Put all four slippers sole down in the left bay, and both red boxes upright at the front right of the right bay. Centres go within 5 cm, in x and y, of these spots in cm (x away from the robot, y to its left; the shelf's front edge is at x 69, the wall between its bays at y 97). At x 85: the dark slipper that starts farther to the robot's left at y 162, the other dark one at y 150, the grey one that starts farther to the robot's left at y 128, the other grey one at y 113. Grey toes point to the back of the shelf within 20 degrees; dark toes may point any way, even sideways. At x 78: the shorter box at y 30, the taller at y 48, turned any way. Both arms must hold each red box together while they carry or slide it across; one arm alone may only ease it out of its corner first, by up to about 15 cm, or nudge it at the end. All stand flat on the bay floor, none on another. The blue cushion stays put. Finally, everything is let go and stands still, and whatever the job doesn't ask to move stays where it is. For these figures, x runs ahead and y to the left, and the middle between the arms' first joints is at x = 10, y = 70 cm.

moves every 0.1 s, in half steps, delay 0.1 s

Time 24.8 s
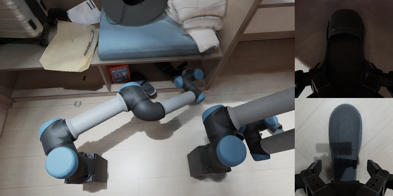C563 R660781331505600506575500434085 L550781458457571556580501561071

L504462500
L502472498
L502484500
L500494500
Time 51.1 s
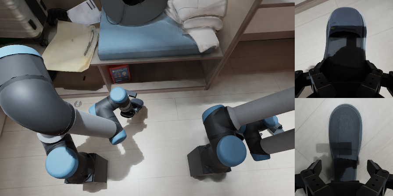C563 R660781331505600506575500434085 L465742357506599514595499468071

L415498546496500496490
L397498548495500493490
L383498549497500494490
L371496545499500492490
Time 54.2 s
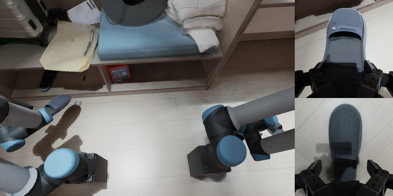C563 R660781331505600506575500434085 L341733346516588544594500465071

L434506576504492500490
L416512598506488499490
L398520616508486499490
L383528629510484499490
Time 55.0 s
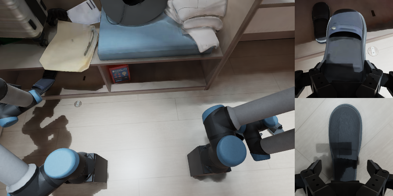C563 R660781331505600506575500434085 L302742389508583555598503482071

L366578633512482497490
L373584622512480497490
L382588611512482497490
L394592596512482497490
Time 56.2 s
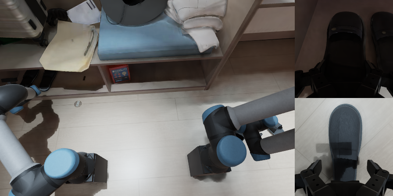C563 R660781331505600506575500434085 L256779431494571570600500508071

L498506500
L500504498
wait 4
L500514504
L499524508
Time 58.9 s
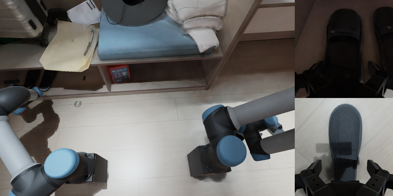C563 R660781331505600506575500434085 L257783431494571570600500508085

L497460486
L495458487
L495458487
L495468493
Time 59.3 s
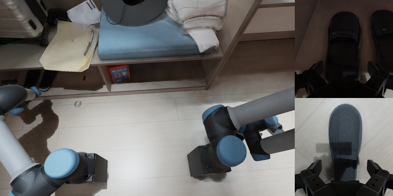C563 R660781331505600506575500434085 L257778428494571570600500508085

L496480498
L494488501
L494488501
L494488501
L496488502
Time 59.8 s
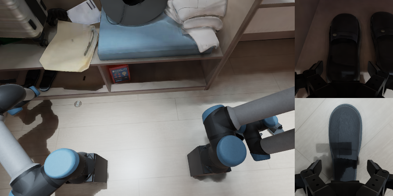C563 R660781331505600506575500434085 L257777428494571570600500508085

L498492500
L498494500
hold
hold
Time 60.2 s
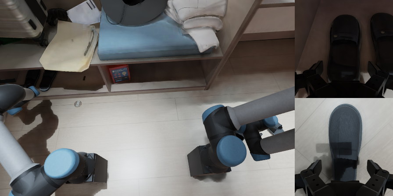C563 R660781331505600506575500434085 L256776428494571570600500508085

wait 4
R504512502
R506524505
R506532505
R505532507
R505532507
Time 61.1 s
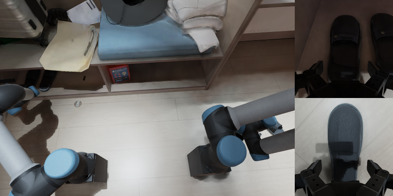C563 R661786332505600506575500434085 L256776428494571570600500508085

R505532507
R505532507
R504522504
R504522504
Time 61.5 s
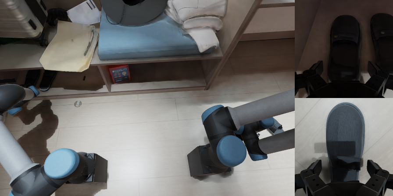C563 R662791333505600506575500434085 L256776428494571570600500508085

R504524504
R505534507
R505534507
R505534507
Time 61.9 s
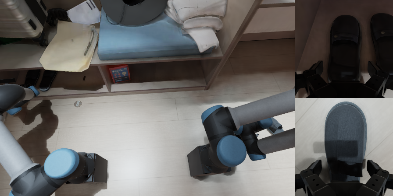C563 R662796334505600506575500434085 L256776428494571570600500508085

R506532505
R506532505
R504522504
R502508502500500500460
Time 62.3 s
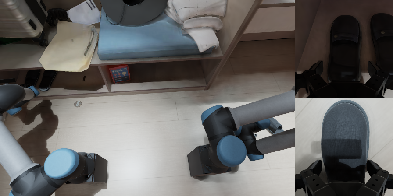C563 R663801335505600506575500434085 L256776428494571570600500508085

R500496500500500500460
R500492500500500500460
R500490500500500500460
R500480500500500500460
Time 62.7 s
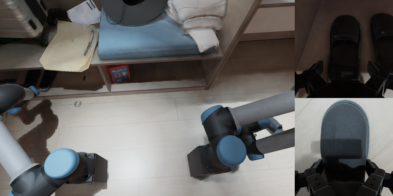C563 R663801335505600506575500434076 L256776428494571570600500508085

R500472500500500500460
R502466500500500498460
R502466500
R500464500
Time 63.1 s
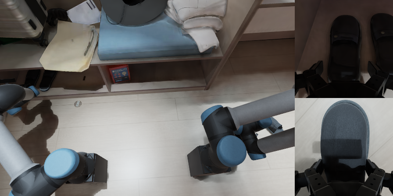C563 R664795335506600506575500434076 L256776428494571570600500508085

R500464500
R500464500
R502472500
R500484500
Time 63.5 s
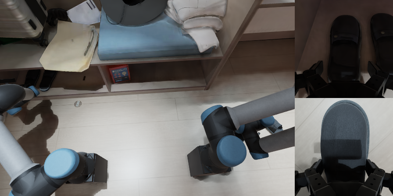C563 R663789335506600506575500434076 L256776428494571570600500508085

R500494500
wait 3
R500498504
R495494512500502502490
R485492525
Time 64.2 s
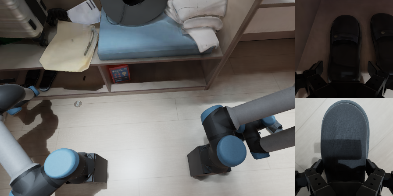C563 R663789335506600506575500433076 L256776428494571570600500508085

R476488540500504502490
R467484553500506500490
R456480562500508502490
R445476571500508502490
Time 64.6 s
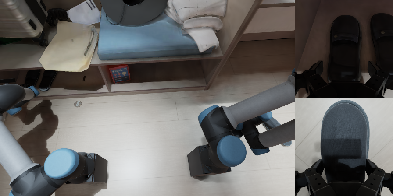C563 R657786344505600506572501431076 L256776428494571570600500508085

R434474576498508502490
R422470581498508502490
R409470581498510502490
R398468580498512502490
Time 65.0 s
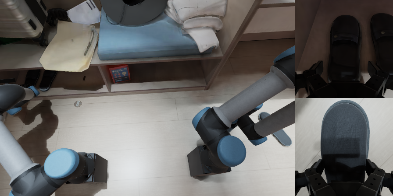C563 R643781358503600505569501427076 L256776428494571570600500508085

R386466577498512500490
R374462572498512500490
R365462563498512500490
R360462554498512500490
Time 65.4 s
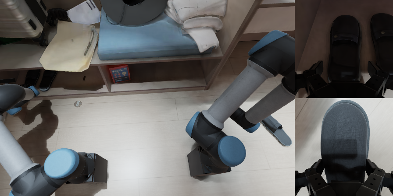C563 R621775372504600503563500422076 L256776428494571570600500508085

R355462542500512500490
R352460532500512498490
R349462519500512498490
R353462507500512498490
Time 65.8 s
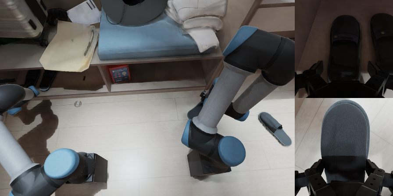C563 R594768378505600502556499417076 L256776428494571570600500508085

R356464496500512498490
R363464486500512498490
R371466479500510498490
R382468472502510498490
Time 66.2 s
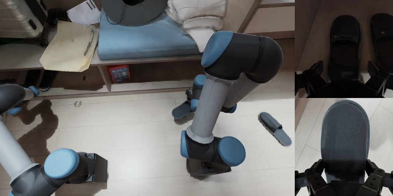C563 R569761376506600502550499414076 L256776428494571570600500508085

R393472467502510498490
R405476464502508498490
R417478466502508498490
R431480467502506498490
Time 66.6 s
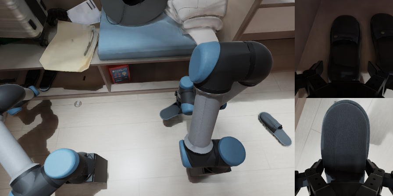C563 R550757370507600503546500411076 L256776428494571570600500508085

R447484471
R462488478500504498490
R477494486
R490496495
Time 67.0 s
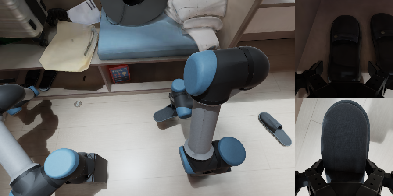C563 R542754366508600503543499410076 L256776428494571570600500508085

hold
hold
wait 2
L513502507500502500500
L550510523500506500500
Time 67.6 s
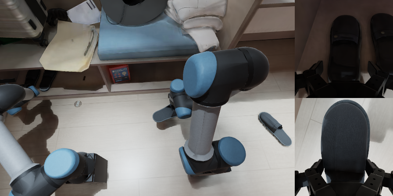C563 R542754366508600503543499410075 L257776428494571570600500508085

L608518547500512500500
L668526565500518500500
L724528573500522500500
L769528565500526500500
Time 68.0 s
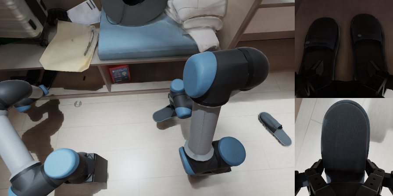C563 R542754366508600503543499410075 L283780438501571571600500498085

L809526549500530500500
L705514524500520500500
L719510504500522500500
L755504481500528500500
